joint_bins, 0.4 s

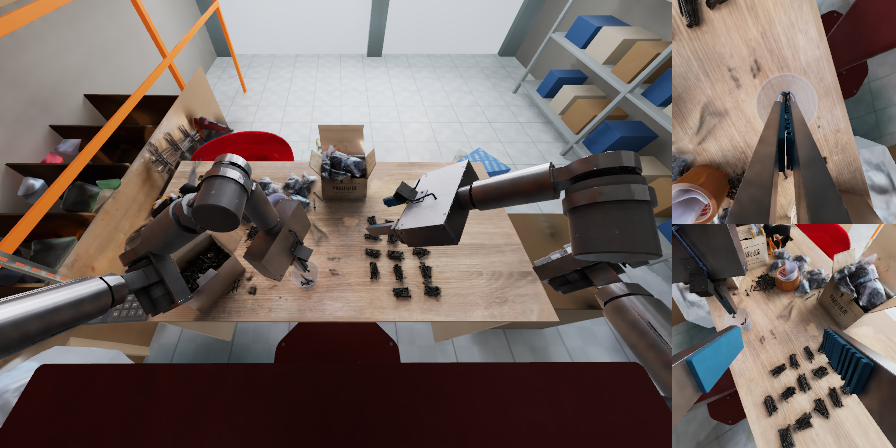R joints 159 -75 38 121 63 -92 -151, 333 -95 244, 33 58 -74, 86 -50 0, 73. L joints -128 -96 153 -108 -45 114 26, 277 87 110, -8 -21 -97, -93 38 0, 1. Torso joints 113. Base. Head 0 57. Camera 63 1 634, 54 0 -84, 0 -100 0

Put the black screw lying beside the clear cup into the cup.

128 128 128 128 128 128 128 255 145 126 127 133 148 127 142 0 128 128 128 128 128 128
